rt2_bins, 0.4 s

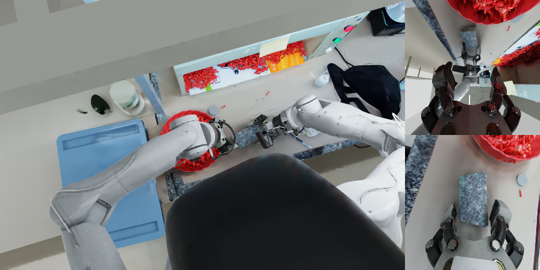R 289 -245 24, 9 74 -67, 97 10 24, 80. L 305 -124 188, -2 -52 -86, 100 -4 0, 81. Camera 192 16 1040, 17 -7 -98, -39 -92 0

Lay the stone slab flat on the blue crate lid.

0 128 128 129 128 127 128 200 128 128 128 128 128 128 85
